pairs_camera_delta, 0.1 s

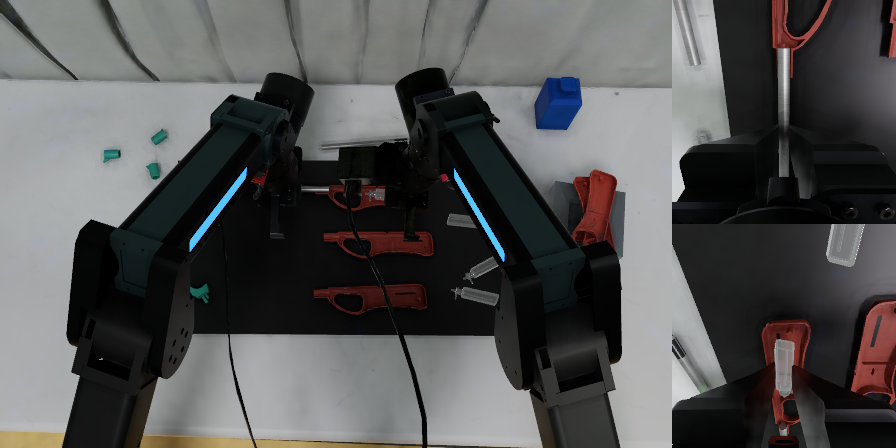R 84 -44 908, -22 25 94, -8 96 -28, 13. L -71 -52 918, 5 20 98, -2 98 -19, 7. Camera 853, -2 -37 -93

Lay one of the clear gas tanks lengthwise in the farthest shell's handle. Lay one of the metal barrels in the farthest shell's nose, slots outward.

R: position x=+0 y=+0 z=+0 rotation rx=+0.0 ry=-0.2 rz=-0.5 grip=+15 | L: position x=+0 y=+0 z=+0 grip=+15
